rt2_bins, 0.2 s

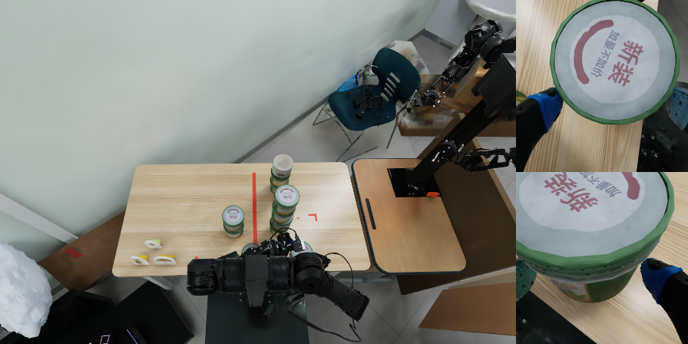R 133 -224 64, 75 50 -43, 56 -83 0, 85. L 149 -181 108, 9 -63 -77, -99 -15 0, 86. Camera -153 18 1322, 51 -3 -86, -3 -100 2

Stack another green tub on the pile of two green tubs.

0 129 136 138 128 128 128 88 129 136 139 128 128 128 77
